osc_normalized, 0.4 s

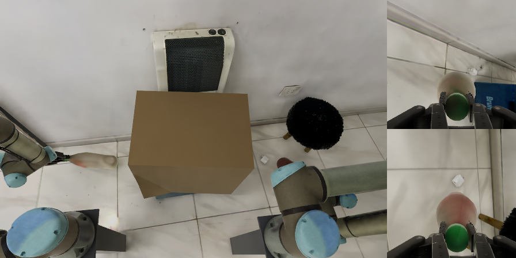R 331 -715 317, 55 4 -84, 83 4 55, 32. L 430 661 280, 34 -62 -71, 19 -69 70, 30. Camera -50 14 1567, 48 -6 -88, 1 -100 7

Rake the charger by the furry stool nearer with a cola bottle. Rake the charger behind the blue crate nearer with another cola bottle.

[-0.077, -0.446, 0.141, -0.009, 0.451, 0.012, 1.00, -0.498, 0.369, 0.259, 0.426, 0.125, 0.003, 0.99]
